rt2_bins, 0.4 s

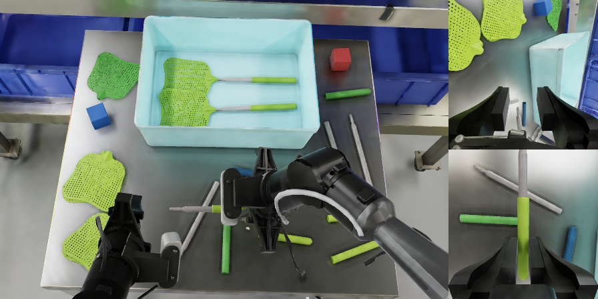R 255 -45 78, 9 34 -94, 99 4 11, 12. L 230 131 115, 78 -5 -63, 62 -8 78, 34. Camera 16 9 842, 41 -2 -91, 2 -100 3

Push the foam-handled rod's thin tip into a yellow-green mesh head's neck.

0 131 113 118 99 101 156 255 121 151 118 116 169 162 153
